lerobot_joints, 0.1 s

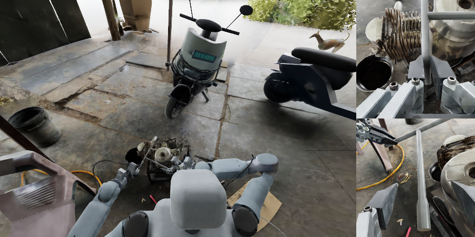R joints -155 -47 104 128 91 -10 21, 376 142 499, 35 82 -45, 90 -43 -9, 67. L joints 138 -33 -93 -136 -62 27 12, 386 310 482, 77 -33 -55, -44 -90 -8, 10. Camera -104 64 1456, 70 -2 -71, -2 -100 1
{"right_j1.pos": -155.3, "right_j2.pos": -47.1, "right_j3.pos": 104.2, "right_j4.pos": 128.1, "right_j5.pos": 91.3, "right_j6.pos": -9.7, "right_j7.pos": 20.5, "right_grip.pos": 66, "left_j1.pos": 138.3, "left_j2.pos": -33.0, "left_j3.pos": -93.2, "left_j4.pos": -135.9, "left_j5.pos": -62.4, "left_j6.pos": 27.2, "left_j7.pos": 11.5, "left_grip.pos": 10}

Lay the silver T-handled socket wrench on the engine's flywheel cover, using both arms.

{"right_j1.pos": -152.8, "right_j2.pos": -48.8, "right_j3.pos": 101.0, "right_j4.pos": 127.3, "right_j5.pos": 92.2, "right_j6.pos": -7.2, "right_j7.pos": 20.7, "right_grip.pos": 47, "left_j1.pos": 138.3, "left_j2.pos": -33.0, "left_j3.pos": -93.2, "left_j4.pos": -135.9, "left_j5.pos": -62.4, "left_j6.pos": 27.2, "left_j7.pos": 11.5, "left_grip.pos": 0}
